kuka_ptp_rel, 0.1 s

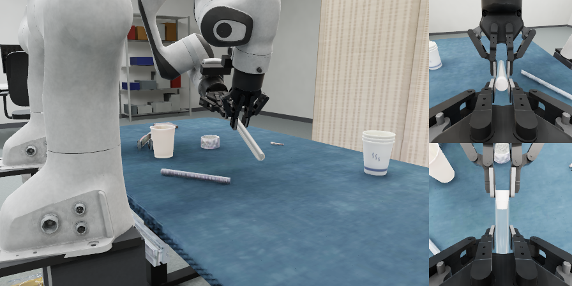R joints 6 3 18 -147 47 155 -145, 426 -31 118, 5 38 -92, 99 -14 0, 20. L joints 9 19 -9 -135 -71 109 106, 437 42 135, -13 -91 -39, -99 14 0, 19. Camera -94 -859 276, 46 86 -21, 88 -47 0

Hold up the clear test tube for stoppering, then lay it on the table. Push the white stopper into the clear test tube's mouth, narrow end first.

R: PTP_REL {A1 -0.02, A2 0.09, A3 0.01, A4 0.14, A5 -0.06, A6 -0.01, A7 0.04}
R: GRIP(0.0)
L: PTP_REL {A1 0.13, A2 0.00, A3 0.02, A4 0.10, A5 0.11, A6 -0.08, A7 -0.06}
L: GRIP(0.0)
